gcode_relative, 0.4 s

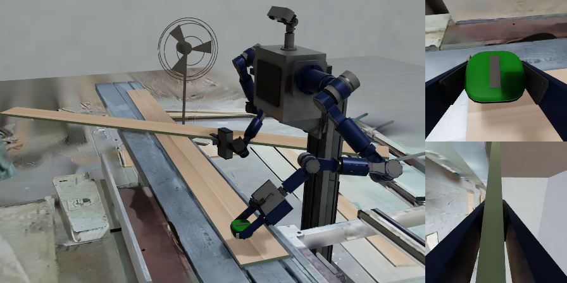R 123 -578 19, 20 -98 0, 0 0 100, 15. L 421 501 99, 75 -11 -65, -14 -99 0, 70. Camera 950 1673 865, -32 -88 -34, -94 35 0

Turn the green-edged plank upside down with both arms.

T1 G91 G1 X3.5 Y-17.5 Z0.4 A0.0 B0.0 C0.0 S0.0
T2 G91 G1 X-25.7 Y102.7 Z-16.0 A0.4 B-0.4 C11.8 S28.9
